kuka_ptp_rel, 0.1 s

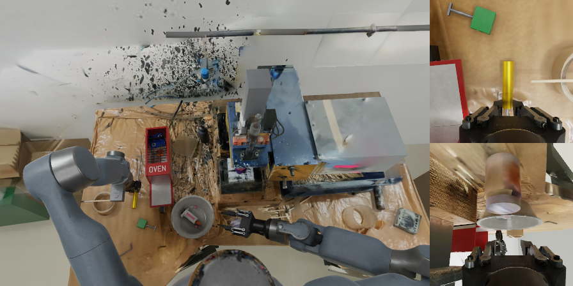R joints -19 15 -59 125 -136 -8 8, 299 -20 115, 32 87 -38, -94 34 1, 42. L joints 118 69 -28 -95 23 -20 -1, 457 331 15, 9 0 -100, 4 100 0, 18. Camera 48 24 1187, 47 -3 -88, -5 -100 1

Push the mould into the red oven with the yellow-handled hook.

R: GRIP(42.2)
L: PTP_REL {A1 -0.12, A2 0.00, A3 0.02, A4 -0.08, A5 0.01, A6 -0.03, A7 0.00}
L: GRIP(39.8)
